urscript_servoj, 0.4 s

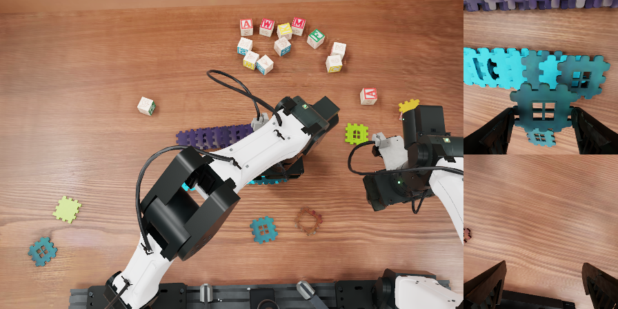R joints -4 77 46 -59 0 -18, 202 -265 94, 0 0 -100, 23 -97 0, 76. L joints -50 127 97 -71 -6 -53, 261 -22 60, -4 21 -98, 6 -98 -21, 52. Camera 34 33 887, 31 2 -95, -2 -100 -3
servoj([-0.0709, 1.3435, 0.8115, -1.0335, -0.0075, -0.3086]) # right
rq_move(52) # right
servoj([-0.8687, 2.2160, 1.6992, -1.2445, -0.1031, -0.9272]) # left
rq_move(117) # left

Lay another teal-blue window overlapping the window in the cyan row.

rq_move(51) # right
servoj([-0.8886, 2.2716, 1.7881, -1.2484, -0.0945, -0.9492]) # left
rq_move(128) # left
